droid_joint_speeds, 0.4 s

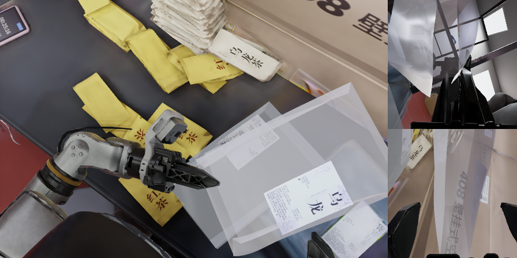R joints 30 -47 -33 -24 -67 -58 -30, 191 -149 181, 61 79 1, -30 22 93, 82. L joints 7 25 5 -26 -106 63 -18, 180 12 165, 31 -91 28, -33 18 93, 2. Camera 103 -12 697, 23 17 -96, 59 -81 0

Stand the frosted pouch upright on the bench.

[-0.02, -0.03, -0.01, 0.02, -0.06, -0.02, -0.06, 0.00, -0.14, 0.03, -0.03, 0.14, 0.04, 0.08, -0.11, 1.00]
